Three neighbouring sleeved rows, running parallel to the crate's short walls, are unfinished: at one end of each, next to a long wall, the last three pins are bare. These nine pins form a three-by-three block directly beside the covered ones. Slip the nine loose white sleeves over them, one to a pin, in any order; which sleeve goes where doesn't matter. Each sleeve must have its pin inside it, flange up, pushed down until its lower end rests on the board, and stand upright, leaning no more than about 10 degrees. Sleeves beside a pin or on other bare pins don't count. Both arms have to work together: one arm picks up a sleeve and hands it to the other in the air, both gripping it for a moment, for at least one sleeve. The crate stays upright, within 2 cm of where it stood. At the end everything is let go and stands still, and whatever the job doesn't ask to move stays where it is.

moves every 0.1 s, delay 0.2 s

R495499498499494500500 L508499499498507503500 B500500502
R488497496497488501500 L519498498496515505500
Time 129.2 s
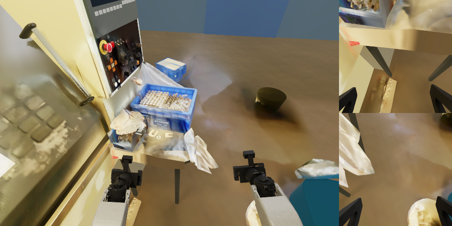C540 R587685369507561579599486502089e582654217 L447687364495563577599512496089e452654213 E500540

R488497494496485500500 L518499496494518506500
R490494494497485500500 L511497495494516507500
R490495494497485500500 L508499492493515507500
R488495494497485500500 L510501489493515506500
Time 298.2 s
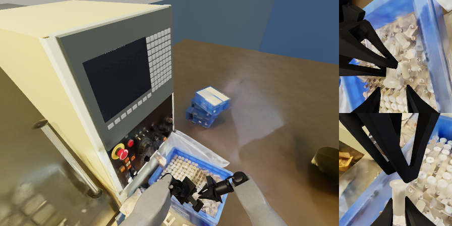C541 R534717343414550491494507600014e583653246 L529712344553583519437553443031e445653241 E500540

L505503500
L502503500500500500495
L501501500500500500495
L501499500500500500490
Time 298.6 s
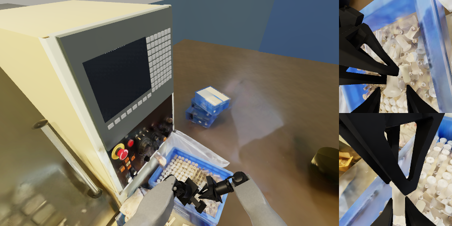C541 R534717343414550491493507600014e583653246 L531714344552583520437553443031e447653240 E500540

L500499500500500500490
L500499500500500500490
L500500500500500500491
L500500500500500500495
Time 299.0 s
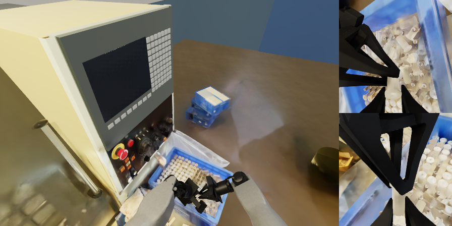C541 R534717343414550491493507600014e583653246 L531714344552583520437553443019e447653241 E500540

L500499500500500500495
L500499500500500500495
L500499500500500500505
hold
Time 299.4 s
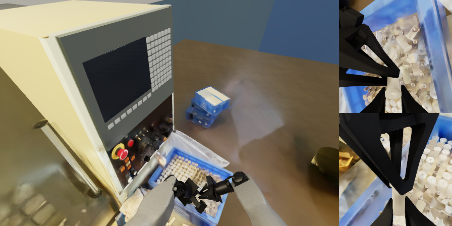C541 R534717343414550491493507600014e583653246 L531714344552583520437553443019e447653241 E500540

hold
R500500500500500500518
R500500500500500500518
R500499500500500500513
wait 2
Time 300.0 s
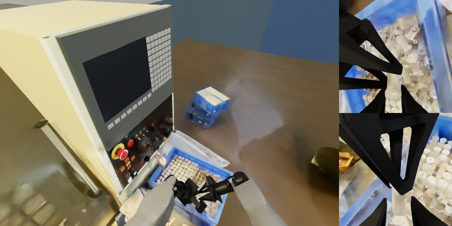C541 R534717343414550491493507600029e583653246 L531714344552583520437553443019e447653241 E500540

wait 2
R512492501 L495495500
R524485502 L491489500
R528485501498508498500 L485493507499496506500
R525488499495515496500 L478499516497492513500
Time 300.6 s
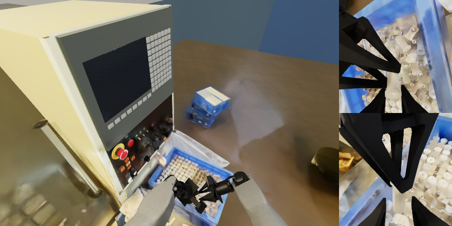C541 R536716343413549490493507599030e584653245 L531713343552583520437553443019e447653241 E500540

R517494488493516496500e517506463 L479505520496491516500
R512498481492515496500e515506461 L484502524497492515500
R514496481492515496500 L488502524498492514500
R518493486493516496500 L487505522498492515500
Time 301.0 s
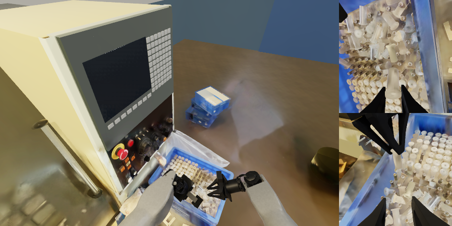C541 R545710344415552504513514598030e590655237 L521714348534592520435538434019e448652245 E500540

R516494485494516496500 L484508521497491515500
R512495483494516496500 L484508522497491515500
R511495482493516496500 L485507523497491515500
R509495482493515497500 L487506522497492515500
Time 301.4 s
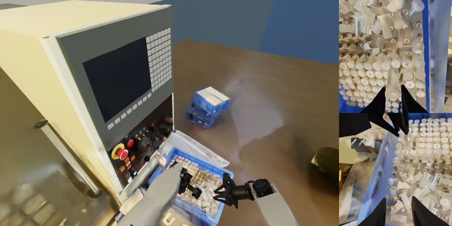C541 R552707340421558518536521591030e592657223 L514717356510598519438521425019e454650254 E500540

R504496488496509498500 L494502515498495509500
R500499494498503499500 L495503512499496507500
L492506509498495508500
R499498501 L488509508497495509500
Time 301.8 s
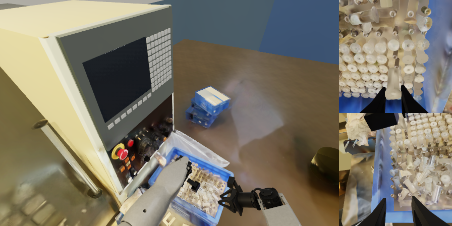C541 R556707334427563526552526581030e590657213 L510720363492598515443508418019e461646263 E500540

R499498501 L493505507498497506500
R499498501 L498502507500499503500
R499498501 L499504504
R499498501 L499506502
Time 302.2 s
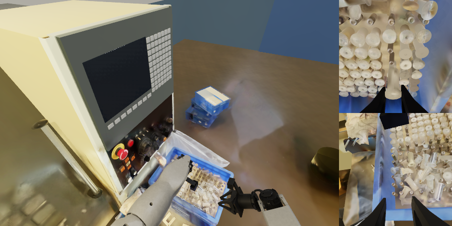C541 R556707333427563526552527581030e590657212 L506723366481598511447500415019e465644267 E500540

L497508501
L497507501
L499506501
L500502501
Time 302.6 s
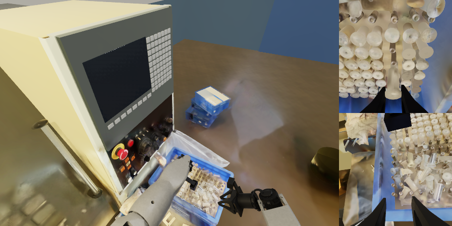C541 R556707334427563526552527581030e590657212 L504726366481597511447499415019e466643268 E500540

L501499501
L501499501
hold
hold
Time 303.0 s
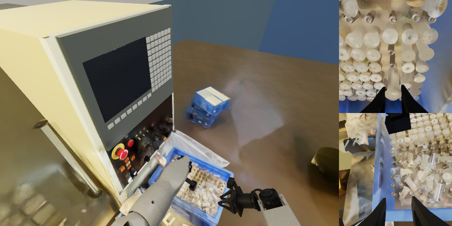C541 R556707334427563526552527581030e590657212 L504727366481597511448499415019e467643268 E500540

L501498501
L501498501
hold
L500502501
L500505501
L499507501
L499506500
L499503500
hold
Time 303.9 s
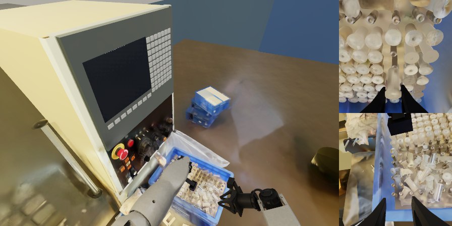C541 R556707334427563526552527581030e590657212 L504729367481597512448500415019e467643269 E500540

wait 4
L500500499
L499501498499500501500
L499504498
L499506500
L499506501501500499500
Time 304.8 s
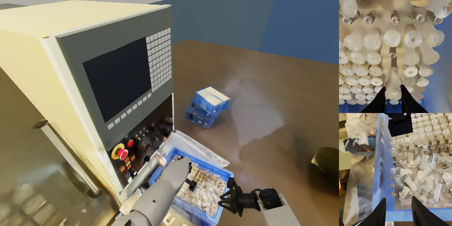C541 R556707334427563526552527581030e590657212 L504730367480597511447499415019e468643269 E500540

L499503501
L498501499
hold
hold
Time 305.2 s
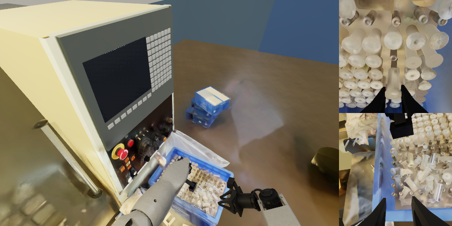C541 R556707334427563526552527581030e590657212 L504731367481597512447500415019e469642270 E500540

L499504500
L499507500
L499509500
L500508499
L501504499499500500514
L501500500499500500506
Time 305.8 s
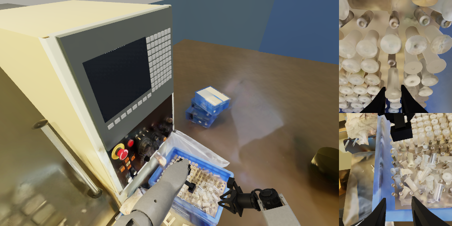C541 R556707334427563526552527581030e590657212 L503734367481597512447500415019e469642270 E500540

L501498501
hold
hold
hold
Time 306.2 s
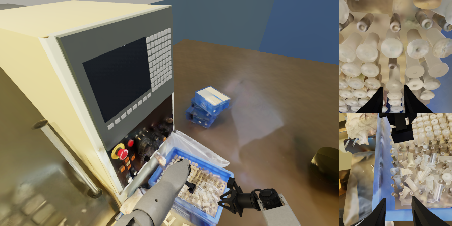C541 R556707334427563526552527581030e590657212 L504735367481598512447500415024e470642270 E500540

hold
L506487496
L513475491
L523474489499500493500
L525483485495500487500
L524491480492500485500
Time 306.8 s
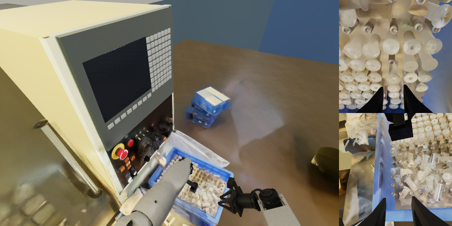C541 R556707334427563526552527581030e590657212 L507729365482598511447500415024e469643268 E500540

L522493480492501485500
L524494480493501485500
L524495481494500486500
L515497486496500491500
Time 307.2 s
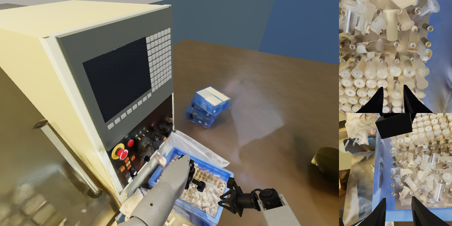C541 R556707334427563526552527581030e590657212 L519724359503600501447503415024e468645265 E500540

L513501488496500492500
L515501490496501492500
L515501491496500492500e501500499
L512502492497500494500e499499500
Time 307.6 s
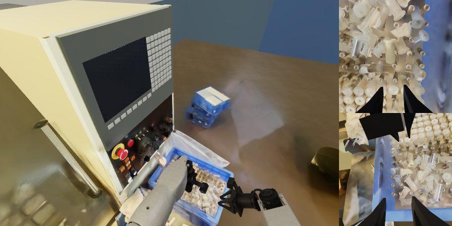C541 R556707334427563526552527581030e590657212 L525723353519598494447505415024e469647262 E500540

L505502496498500497500
L501504499
L500506500
L501506502
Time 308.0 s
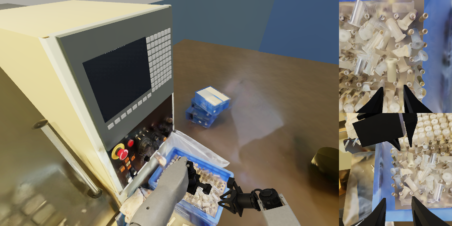C541 R556707334427563526552527581030e590657212 L529724351524597491447505415024e469647261 E500540

L502506502
L503505503
L502503502
hold
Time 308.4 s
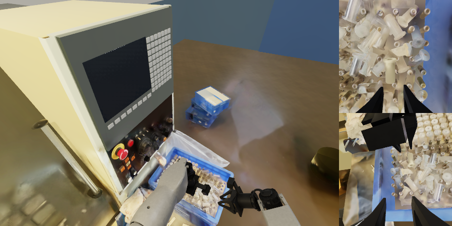C541 R556707334427563526552527581030e590657212 L529727351524597491448505415024e470647262 E500540

hold
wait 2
L502506501
L503511502
L504513501
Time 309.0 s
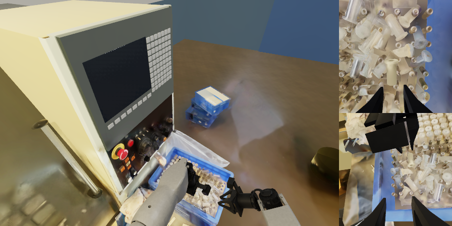C541 R556707334427563526552527581030e590657212 L529728352525597491448505415024e471646263 E500540

L504509501
L503506502
L502506501
L501506501
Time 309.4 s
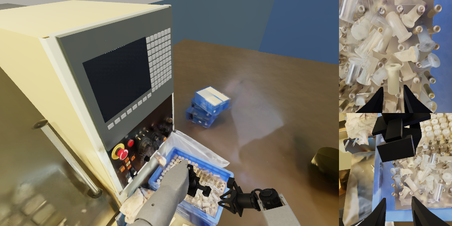C541 R556707334427563526552527581030e590657212 L530733352525597491448505415024e473645264 E500540

L500507500e497497505
L500507500e497497505
L498503502
L496500502
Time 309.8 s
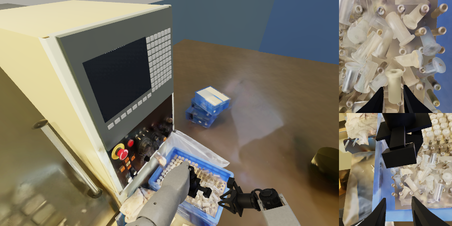C541 R556707334427563526552527581030e590657212 L532736352525596491447505416024e474644266 E500540

L497499501
L498500500
L497500500
L498500500
